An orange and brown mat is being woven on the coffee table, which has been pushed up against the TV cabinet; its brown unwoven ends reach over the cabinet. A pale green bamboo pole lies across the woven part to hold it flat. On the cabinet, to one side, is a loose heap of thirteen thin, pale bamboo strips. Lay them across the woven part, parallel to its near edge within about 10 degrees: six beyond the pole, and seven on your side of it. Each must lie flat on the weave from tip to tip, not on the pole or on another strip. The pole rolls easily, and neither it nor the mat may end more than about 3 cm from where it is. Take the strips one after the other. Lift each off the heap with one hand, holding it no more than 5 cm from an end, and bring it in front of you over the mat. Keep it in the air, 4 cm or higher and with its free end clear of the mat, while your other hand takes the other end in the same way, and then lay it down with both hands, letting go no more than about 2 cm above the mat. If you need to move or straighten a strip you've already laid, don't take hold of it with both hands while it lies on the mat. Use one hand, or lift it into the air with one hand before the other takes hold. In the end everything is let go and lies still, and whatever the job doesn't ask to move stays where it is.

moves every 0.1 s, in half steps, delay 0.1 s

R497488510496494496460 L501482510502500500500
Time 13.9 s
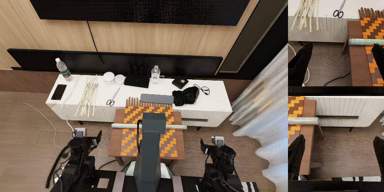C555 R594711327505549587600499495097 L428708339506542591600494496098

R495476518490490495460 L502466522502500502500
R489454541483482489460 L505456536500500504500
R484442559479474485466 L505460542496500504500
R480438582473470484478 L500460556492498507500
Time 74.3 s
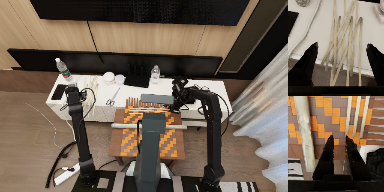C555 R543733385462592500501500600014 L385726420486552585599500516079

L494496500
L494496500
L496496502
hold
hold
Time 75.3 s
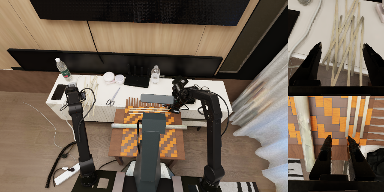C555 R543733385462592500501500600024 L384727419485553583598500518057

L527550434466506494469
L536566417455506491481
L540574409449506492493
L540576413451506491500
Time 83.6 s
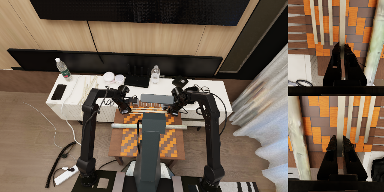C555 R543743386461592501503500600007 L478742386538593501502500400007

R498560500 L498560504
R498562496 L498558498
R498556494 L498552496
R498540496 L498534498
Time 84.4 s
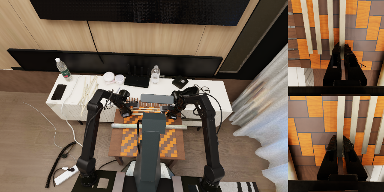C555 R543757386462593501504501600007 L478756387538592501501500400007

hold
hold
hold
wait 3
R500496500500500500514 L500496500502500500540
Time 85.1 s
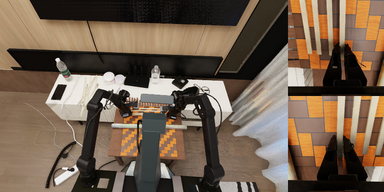C555 R543757386462592501504501600007 L478756387539592501501500400007

R500494500500500500507 L500490500502500500540
R500474500 L498474500500500500540
R500454502 L498460502500500500540
R500414506 L494426504502498500531
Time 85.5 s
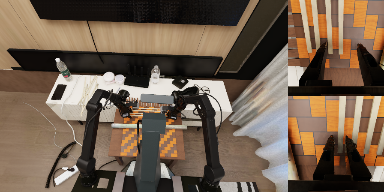C555 R543757385462593500503502600014 L478755387539592500501500400049

R497382508 L495398508502496500517
R496384496506500502500 L462408523503476492500
R495398480508498501500 L426436537507458485500
R498436470 L394468538505448488500
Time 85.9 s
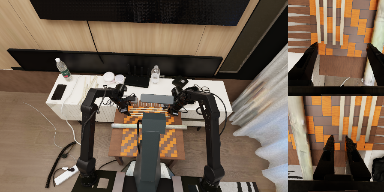C555 R543741385462592499502502600014 L477739388543590502505500400080

R498460468 L392480532503446486500
R501480480 L394484532505446486500
R501490492 L392484534507446487500
R502494500 L392486532509448487500
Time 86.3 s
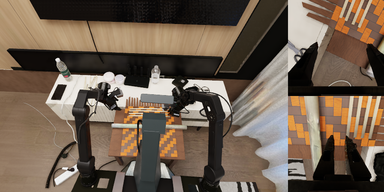C555 R543733379462592499501501600014 L455733396549584524544500410080

R502494500 L392488532509448489500
R502496500 L392490532509446489500
R500496500 L396490533513448489500
L394490532515448491500
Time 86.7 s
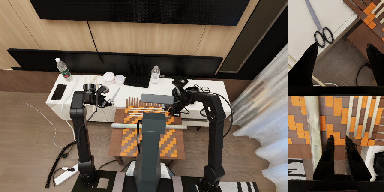C555 R543733379462592500501501600014 L436731404545576547572500431080

L394492530514448493500
L396494529514448495500
L396496531516448495500
L394500530516448495500
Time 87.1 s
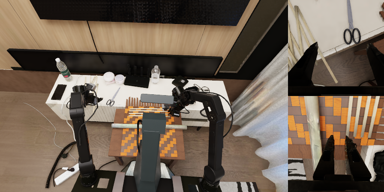C555 R543733379462593500502501600014 L416727411529567568592500460080

L392500528516448497500
L398498527516450499500
L406498527516454499500
L421500522512462501500
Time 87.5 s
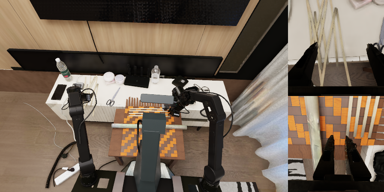C555 R543733379462593500502501600014 L399726417508558581600500490080

L433502519510468501500
L451496515508476501500
L463496513506482502500
L478498508504490500500
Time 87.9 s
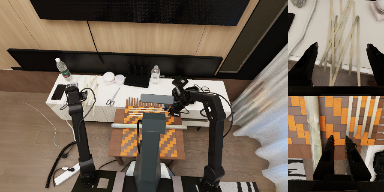C555 R543733379462593500502501600014 L386726421488552584599501513080

L488500503
L492500501
L492500501
L494500500
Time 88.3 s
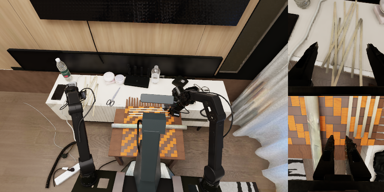C555 R543733379462593500502501600014 L384726421486551585599501515080

L494500500
L496500500
hold
hold
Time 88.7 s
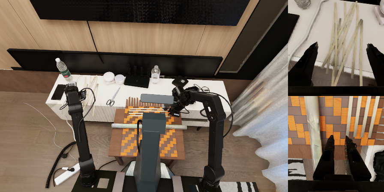C555 R543733379462593500502501600014 L384726421486551585599500516080

hold
R500500500500498500516 L498508496492500499460
R500500502500498500516 L497516492484500497460
R500500502500500500509 L497528486472500496460
L499536484462502495469
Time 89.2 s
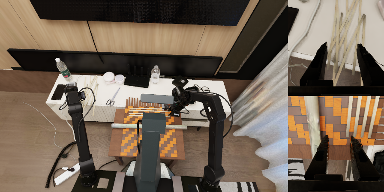C555 R543733379462593500502501600028 L383728420486556582599500517048

L499546480451504491481
L496552478447504490493
L494560478447502492500
L495560480451502491500
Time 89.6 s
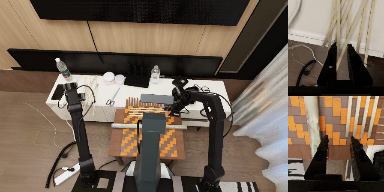C555 R543733379462592500502500600029 L382739415491582556599501515017

L499564490466502494500
L500568496480502495500
L506566500490504497500
L506560498
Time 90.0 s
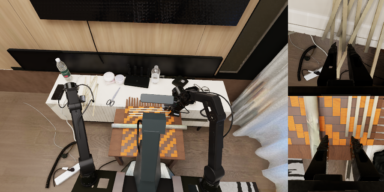C555 R543732380462592500502500600029 L380751412494592537599500515017

L506542502
L508528501
L508516499
L508508497
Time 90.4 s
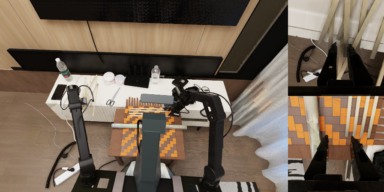C555 R543732380462592500502500600029 L380758413494593537599501514017

L508508495
L508508495
L508506495
L508506495
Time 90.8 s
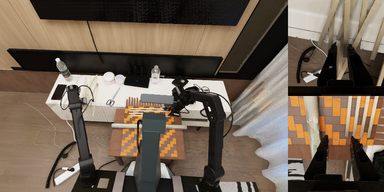C555 R543732380462592500502500600029 L380758413494593537599501514017

L506504498
hold
hold
hold
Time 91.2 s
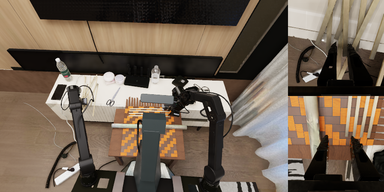C555 R543732380462592500502500600029 L381759413495593537599500514017

hold
L502488502
L502478502
L504486502
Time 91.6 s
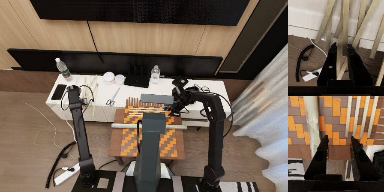C555 R543732380462592500502500600029 L381759412495593536599500514017

L505492508
L502504506
L502510504
L500506502
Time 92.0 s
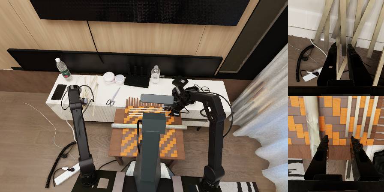C555 R543732380462592501502500600029 L382758413495593536599500514017

L500506500
hold
hold
hold
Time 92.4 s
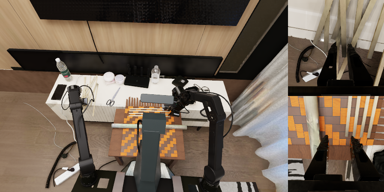C555 R543732380462592501502500600029 L382758413495593536599500514017

L500502500500498500495
L500502500500498500495
hold
hold
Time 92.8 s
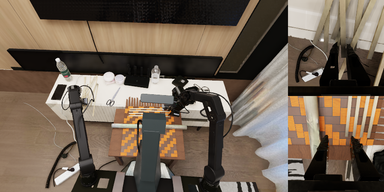C555 R543732380462592501502500600029 L382759413495593536599500514013

hold
hold
hold
L500502500
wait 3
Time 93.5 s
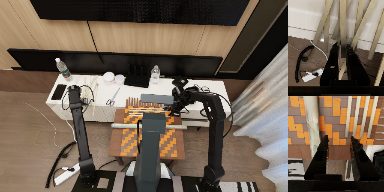C555 R543732380462592501502500600029 L382759413494593536599500514013

hold
L500500500500500500487
L500500500500500500487
L500500500500500500494
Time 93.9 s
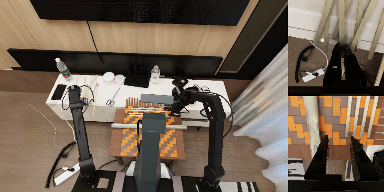C555 R543732380462592501502500600029 L382759413494593536599500514007

L500500500500500500494
L500500500500500500494
L500484500
L500468500
L500452500
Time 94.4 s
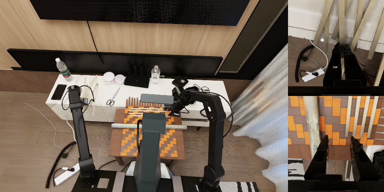C555 R543732380462592501502500600029 L382759412495593535599500515007

L496440506
L497456508
L492476507
L496492502
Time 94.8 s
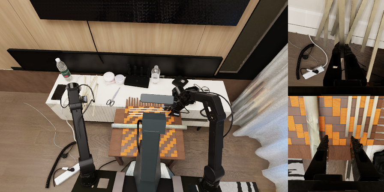C555 R543732380462592501502500600029 L383752413495593536599500514007

L496496500
L496494502
L496494502
L496496502
L496496500
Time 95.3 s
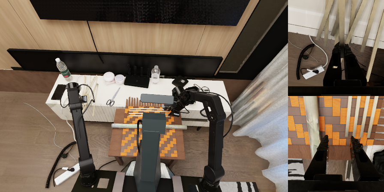C555 R543732380462592501502500600029 L383751413495593536599500514007

hold
hold
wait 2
L501492492
L503482484
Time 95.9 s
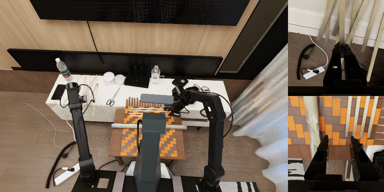C555 R543732380462592501502500600029 L383751413495593536599500514007

L505464464502502500494
L506454445502504500494
L510458413502510502494
L514468391500514502494
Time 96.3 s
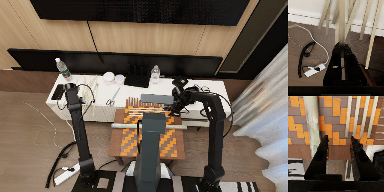C555 R543732380462592501502500600029 L384744405496592538599500510007

L546488386498526500494
L575500398498538498494
L604502437498548498494
L620502465498550498494
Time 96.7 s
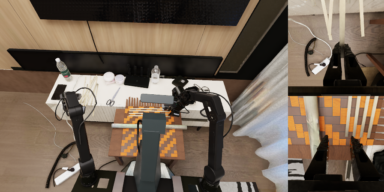C555 R543732380462592501502500600029 L393741386503593538599501489007

L628500493500554498494
L624500501500554498494
L620500502498556498494
L616500496498556498494
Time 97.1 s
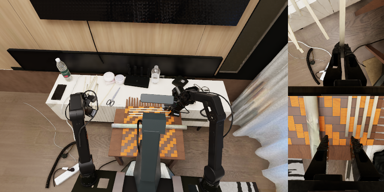C555 R543732380462592501502500600029 L416741385517593534588501453007

L612498496500558498494
L608498496502558498494
L608498494500558500494
L608500492500558500494
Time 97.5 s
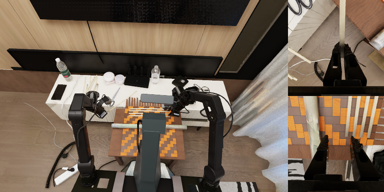C555 R543732380462592501502500600029 L436741384529593525563501422007

L610500492498558498494
L610502492498558498494
L610502494500554498494
L608502492500552498494
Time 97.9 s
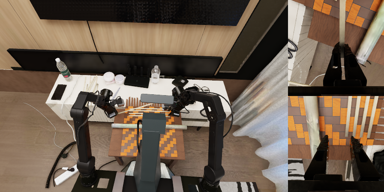C555 R543732380462592501502500600029 L457741382536593512528501404007

L592502492498544498494
L578502495498534500494
L556502496500524500494
L544500495500518500494
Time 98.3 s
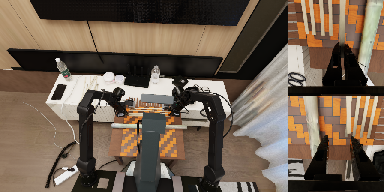C555 R543732380462592501502500600029 L473741381538593501501501400007

L522500496500510500494
L512502497
L504502498
L504502498
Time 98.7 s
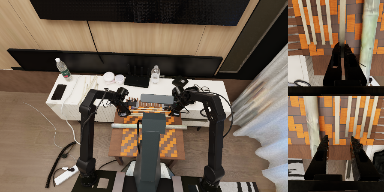C555 R543732380462592501502500600029 L476741381538593499495502400007

L504502496
L504502496
L502502496
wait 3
R500514498500498502493
R500528496500496502492
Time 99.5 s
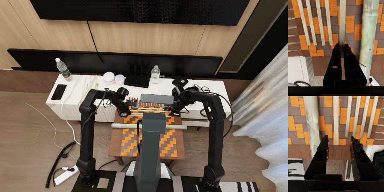C555 R543732380462592501502500600029 L477741381538592499495501400007

R501548490498496502495
R503562490
R505554490
R505540492496498500500
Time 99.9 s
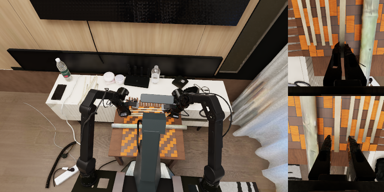C555 R542740379460592501499499600022 L477741380538592499494501400007

R504520496
R504510500
R502506498
R502504498
